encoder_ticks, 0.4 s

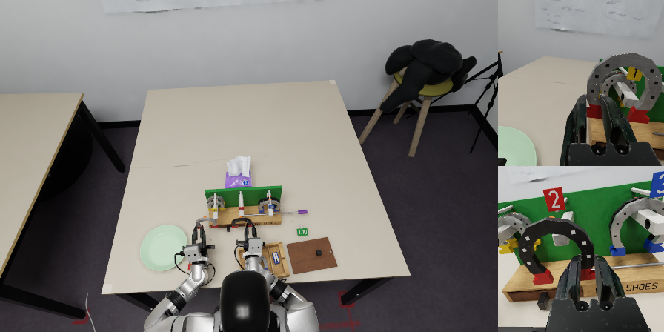R joints -27 -7 41 -6 19 5 -49, 350 -20 121, 100 -1 0, -1 -99 -12, 12. L joints -15 58 -35 -23 -45 -20 45, 338 169 155, 99 2 14, 0 -99 13, 14. Camera -88 2 1150, 57 -3 -82, -7 -100 -1
1745,1973,2520,1979,2266,2104,1491,12,1875,2709,1647,1787,1539,1824,2559,14

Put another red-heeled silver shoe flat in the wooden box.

1714,1986,2489,2050,2288,2073,1525,0,1875,2709,1647,1787,1539,1824,2558,0
